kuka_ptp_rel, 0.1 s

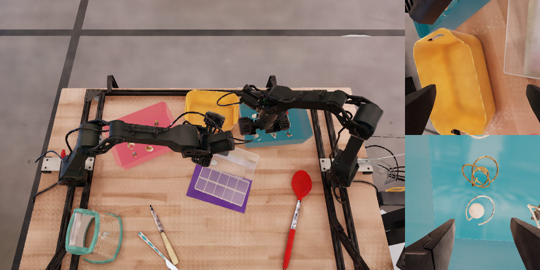R joints -34 104 64 -48 -1 47, 175 -200 45, 0 4 -100, 15 -99 -4, 47. L joints 4 123 99 -44 -34 33, 127 -21 130, 58 -29 -76, -71 28 -64, 80. Camera -294 14 1052, 41 0 -91, 0 -100 0

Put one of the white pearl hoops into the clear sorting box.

R: PTP_REL {A1 0.16, A2 0.82, A3 -0.63, A4 1.43, A5 0.00, A6 0.17}
R: GRIP(45.7)
L: PTP_REL {A1 2.83, A2 -2.56, A3 -1.05, A4 -4.65, A5 5.58, A6 5.79}
